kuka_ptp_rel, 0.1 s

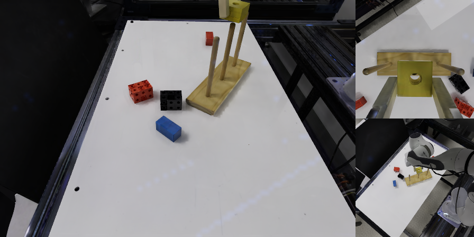R joints 52 -8 -64 -130 0 112 -112, 429 -77 220, -23 16 -96, 55 83 0, 50. Camera 562 454 402, -2 -68 -73, -100 1 2

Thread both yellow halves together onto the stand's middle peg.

PTP_REL {A1 0.02, A2 0.08, A3 0.00, A4 -0.22, A5 0.05, A6 0.47, A7 0.05}
GRIP(8.8)
